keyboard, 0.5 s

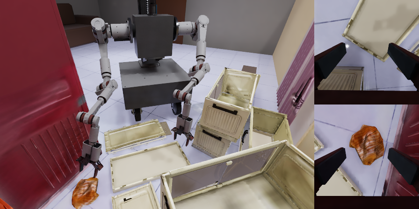R -366 761 460, -25 93 -28, -94 -16 30, 77. L 149 740 659, -5 100 -8, -78 1 62, 78. Camera 906, 0 56 83, 100 0 0

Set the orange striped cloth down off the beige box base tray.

R> r4 w1 i1
